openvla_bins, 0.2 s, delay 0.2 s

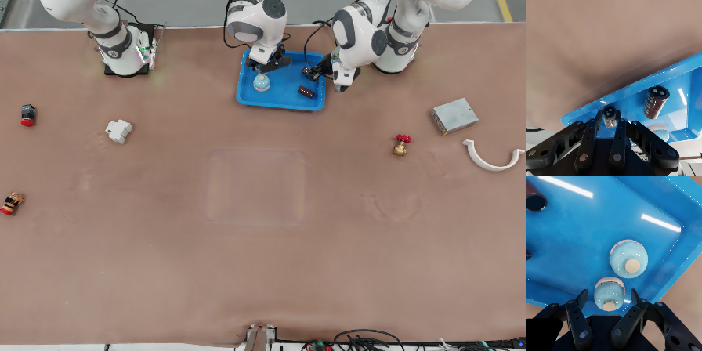R 1 -435 1239, -9 12 99, -93 34 -12, 83. L 185 -399 1219, -43 -4 90, -63 73 -26, 30. Camera 1039, -2 -34 -94

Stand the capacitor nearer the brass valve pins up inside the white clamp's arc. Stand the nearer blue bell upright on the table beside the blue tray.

128 128 128 128 129 127 126 128 126 125 127 128 127 0
